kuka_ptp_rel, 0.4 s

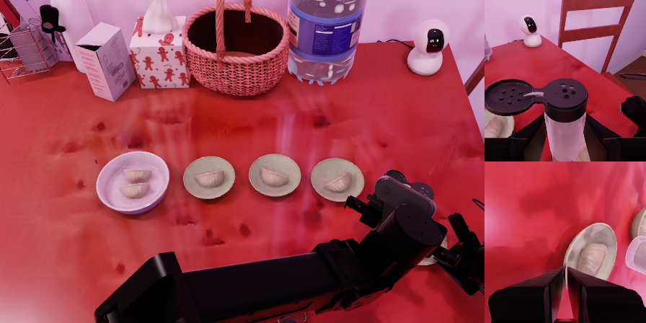R joints -16 95 41 -11 -30 44, 336 -303 24, 48 39 -79, 62 49 61, 5. L joints -62 142 111 7 -27 -10, 387 -246 105, 78 -50 -38, -55 -84 -2, 37. Camera 8 -18 708, 60 6 -79, 6 -100 -3

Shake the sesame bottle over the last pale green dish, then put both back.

R: GRIP(0.0)
L: PTP_REL {A1 -0.09, A2 0.04, A3 0.02, A4 0.08, A5 -0.18, A6 0.06}
L: GRIP(0.0)
